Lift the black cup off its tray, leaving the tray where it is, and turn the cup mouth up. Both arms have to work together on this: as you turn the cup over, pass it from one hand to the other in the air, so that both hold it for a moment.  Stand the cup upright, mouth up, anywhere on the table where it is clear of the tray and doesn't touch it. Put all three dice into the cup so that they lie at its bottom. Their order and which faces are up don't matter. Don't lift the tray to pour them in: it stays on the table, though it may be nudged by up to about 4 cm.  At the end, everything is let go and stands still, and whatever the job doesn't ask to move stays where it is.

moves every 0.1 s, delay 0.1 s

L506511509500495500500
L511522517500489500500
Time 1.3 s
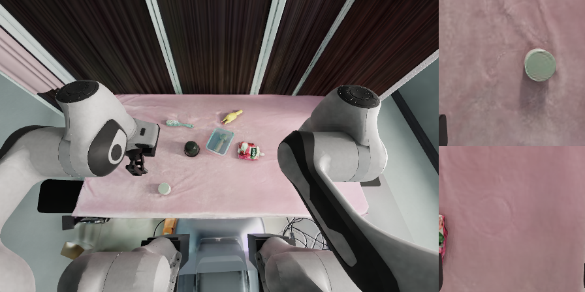C564 R561645302501600498502498400085e562559186 L436644303499600498498498400085e437558186

L511522517500489500500
L516532521499487500500
L519538524498485499500
L520540527498483498500
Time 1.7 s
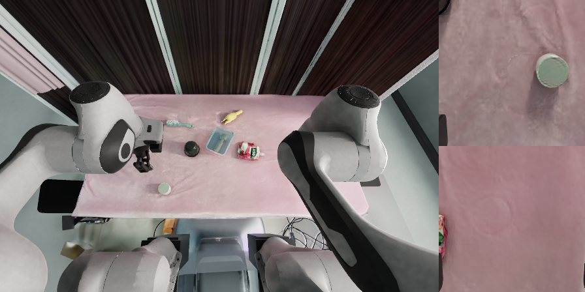C564 R561645302501600498502498400085e562559186 L438647307498600500506500400085e437557190

L521543529498481498500
L520544530498480498500
L519542530498481499500
L520541532498480499500
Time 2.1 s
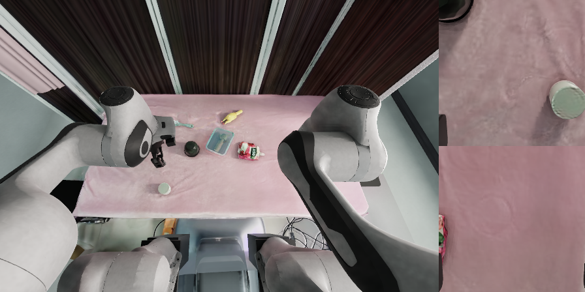C564 R561645302501600498502498400085e562559186 L444659315498600500524501403085e439553203

L521540534498480498500
L520539534499481498500
L520540534498481498500
L520541534498480498500
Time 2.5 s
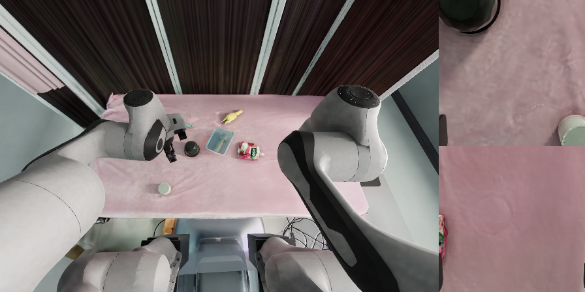C564 R561645302501600498502498400085e562559186 L449669323498600501540501408085e440551217

L520540533498481498500
L520541534499481499500
L518539533499482499500
L515536530499484500500
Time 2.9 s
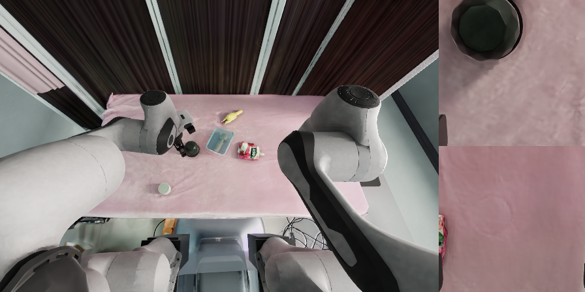C564 R561645302501600498502498400085e562559186 L455678331500600500556500417085e440551232

L511531526499487501500
L508527523499489501500
L507522519499491501500
L506519516500492501500
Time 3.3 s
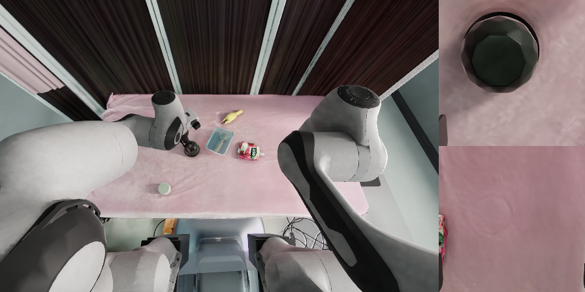C564 R561645302501600498502498400085e562559186 L458686337500600499567499425085e440554243

L506516514500494501500
L506515512500495501500
L506514511500495501500
L506514510500495501500
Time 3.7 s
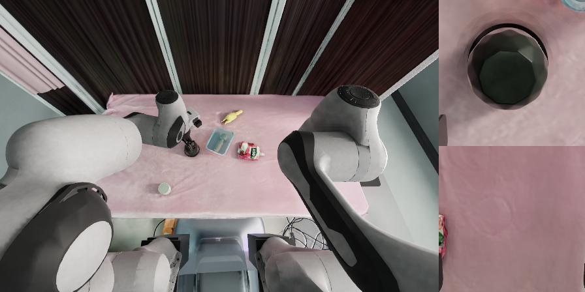C564 R561645302501600498502498400085e562559186 L459689340500600499571499429085e440555248

L506515510500495501500
L506513509500496501500
L505512507
L504509506
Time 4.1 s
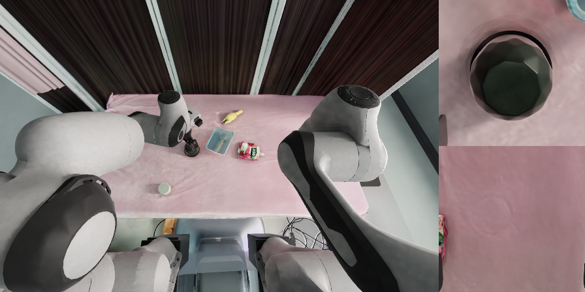C564 R561645302501600498502498400085e562559186 L460691342500600500573499432085e440556251

L503508505
L503507504
L502507504
L503507503
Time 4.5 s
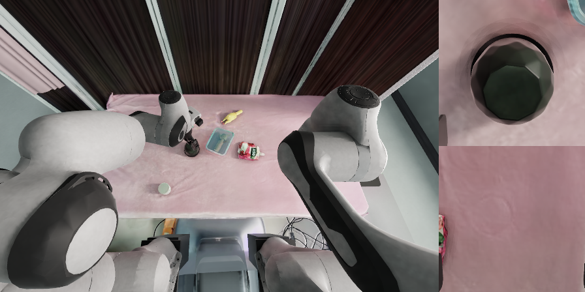C564 R561645302501600498502498400085e562559186 L460692342500600500574500433085e440557252

L502506502
L501503502
hold
hold
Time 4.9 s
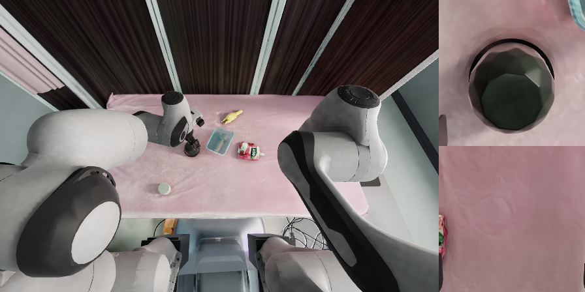C564 R561645302501600498502498400085e562559186 L461694343500600499574500433085e440558254

L499498500
L498498499
L498498498
L498499498
L498499498
L498499498
L498499498
L499511500
L499523502
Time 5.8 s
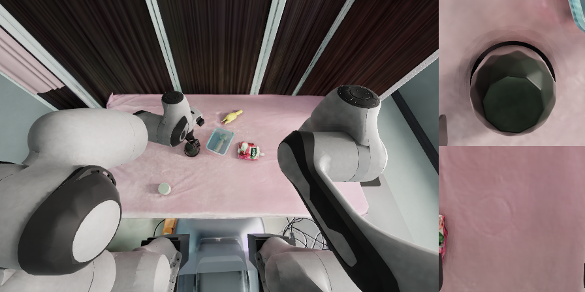C564 R561645302501600498502498400085e562559186 L461694343500600500574500433085e440558255

L499534502
L501540502
L502540502
L503534502
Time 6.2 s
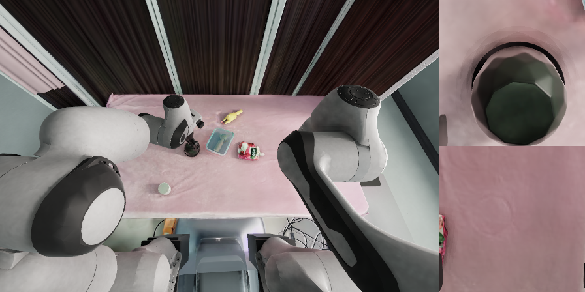C564 R561645302501600498502498400085e562559186 L460699344499600500574501433085e440560258

L503523503
L503517504
L503513505
L503513505
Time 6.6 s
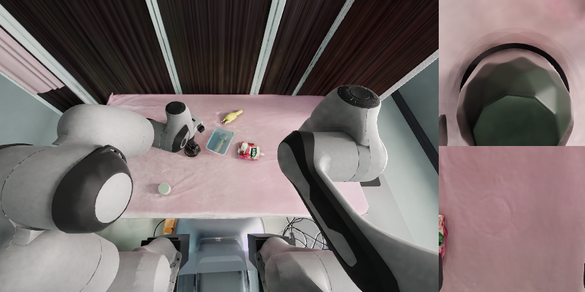C564 R561645302501600498502498400085e562559186 L461707343499600499574500433085e439563264

L503514505
L502515505
L502516505
L502514505
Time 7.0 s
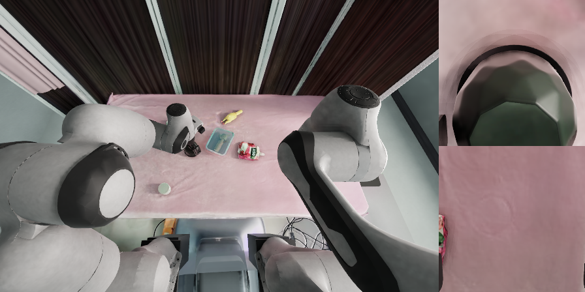C564 R561645302501600498502498400085e562559186 L461709343499600499574500433085e440564265

L503511506
L503508506
L503505506
L503504506
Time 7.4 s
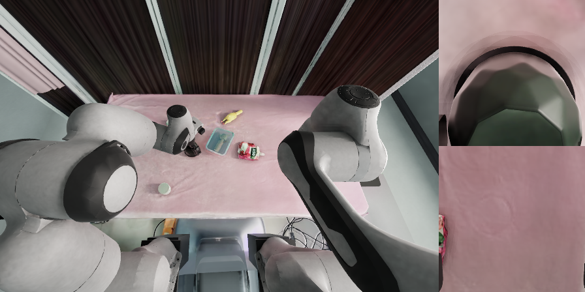C564 R561645302501600498502498400085e562559186 L461712343499600499574500433085e440565267

L502504505
L502504504
L501504503
L501503502
